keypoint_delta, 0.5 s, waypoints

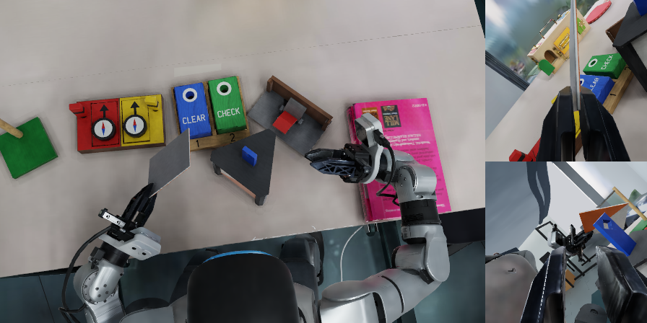R 118 743 172, -94 -35 0, -27 72 64, 22. L -149 752 125, 46 6 89, 66 65 -38, 3. Camera 921, 0 97 23, 100 0 0

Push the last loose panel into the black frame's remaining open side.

R500497501503495496500500503 L549478537527459481547453466
